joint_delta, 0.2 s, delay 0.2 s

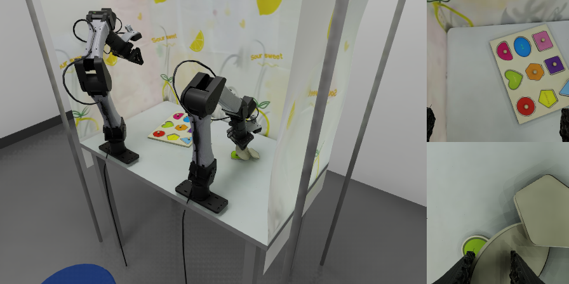R joints 4 87 46 -27 -5 20, 320 -196 52, 37 11 -92, -24 -95 -21, 28. L joints 39 68 98 -89 28 37, 217 307 357, 65 -7 -76, -10 -99 0, 94. Camera -633 -763 787, 67 51 -54, 60 -80 0

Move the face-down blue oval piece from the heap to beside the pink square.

R504508478481493501472 L491479458540517464501
